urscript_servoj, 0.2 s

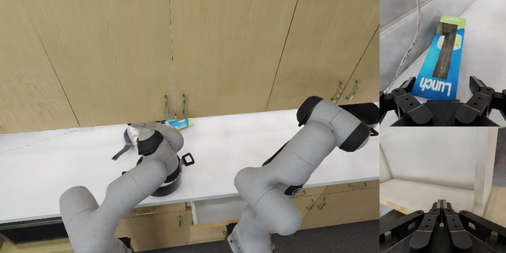R joints -63 35 9 -157 10 158 -106, 136 -418 -48, -20 54 -81, -12 -84 -53, 1. L joints 118 -80 -120 -88 -134 118 61, 734 -5 52, 42 -64 -65, -84 -55 -1, 85. Camera -373 10 1149, 70 -9 -71, -13 -99 0
servoj([-1.0995, 0.6122, 0.1622, -2.7447, 0.1735, 2.7503, -1.8439]) # right
rq_move(251) # right
servoj([2.0655, -1.3942, -2.0908, -1.5368, -2.3436, 2.0525, 1.0678]) # left
rq_move(0) # left

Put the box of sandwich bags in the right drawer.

servoj([-1.0946, 0.6143, 0.1552, -2.7422, 0.1692, 2.7528, -1.8423]) # right
rq_move(255) # right
servoj([2.0423, -1.3507, -2.1063, -1.6021, -2.3580, 2.0314, 1.1149]) # left
